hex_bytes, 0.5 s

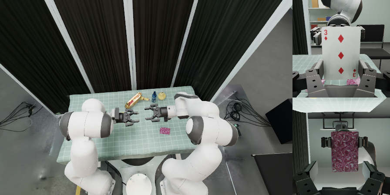R 19 1041 520, -99 9 -6, 6 -1 -100, 70. L -49 1073 506, 100 5 8, 8 1 -100, 52. Camera 1265, 2 84 54, 100 -2 0

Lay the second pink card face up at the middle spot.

92070B54183FB2E84B2D072C84E7D98054EE7FBDB9
